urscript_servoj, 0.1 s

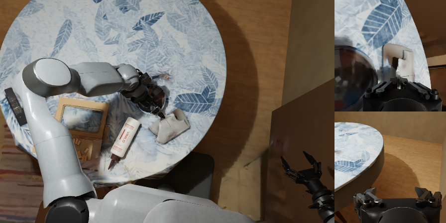R joints 83 -74 -86 116 3 -28 -79, 293 -444 206, 74 32 -59, 40 -92 0, 89. L joints 147 60 -63 -84 -106 25 32, 373 80 65, -24 -56 -79, -61 -54 57, 9. Camera 154 20 1211, 21 4 -98, 19 -98 0
servoj([1.4520, -1.2942, -1.5095, 2.0286, 0.0537, -0.4953, -1.3865]) # right
rq_move(0) # right
servoj([2.5590, 1.0394, -1.1068, -1.4574, -1.8565, 0.4359, 0.5642]) # left
rq_move(229) # left

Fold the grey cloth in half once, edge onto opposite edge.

servoj([2.5585, 1.0418, -1.1062, -1.4576, -1.8590, 0.4348, 0.5648]) # left
rq_move(255) # left
